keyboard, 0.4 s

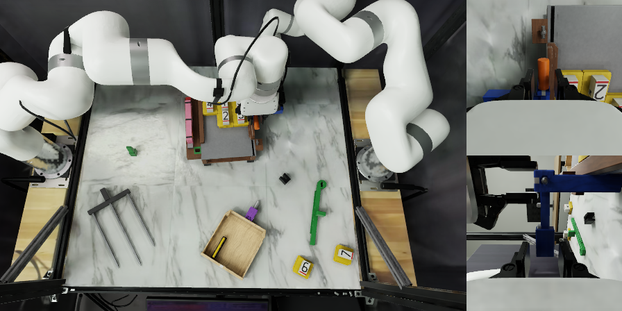R 142 858 474, 9 0 -100, -1 100 0, 33. L 68 837 412, 0 100 0, -100 0 -8, 26. Camera 991, 0 94 33, 100 0 0

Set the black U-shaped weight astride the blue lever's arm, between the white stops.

R> a4 r82 w1 i1 q1 l2 z15 L> a25 r81 s6
